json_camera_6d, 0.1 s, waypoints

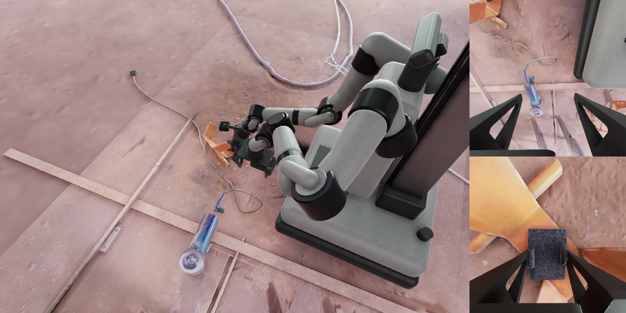R 4 -53 1471, -35 53 77, 18 -77 61, 61. L 63 44 1057, -2 60 80, 90 36 -25, 89. Camera 1145, 0 -62 -79
{"right": {"position": [0.004, -0.053, 1.471], "rotation": [-0.918, -0.354, -0.181, 0.178, -0.773, 0.608], "gripper": 0.061}, "left": {"position": [0.063, 0.044, 1.057], "rotation": [0.442, -0.709, 0.549, 0.897, 0.363, -0.254], "gripper": 0.089}}

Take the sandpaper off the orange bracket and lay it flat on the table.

{"right": {"position": [0.003, -0.053, 1.471], "rotation": [-0.918, -0.353, -0.179, 0.177, -0.772, 0.610], "gripper": 0.055}, "left": {"position": [0.063, 0.042, 1.058], "rotation": [0.442, -0.709, 0.549, 0.897, 0.363, -0.254], "gripper": 0.089}}
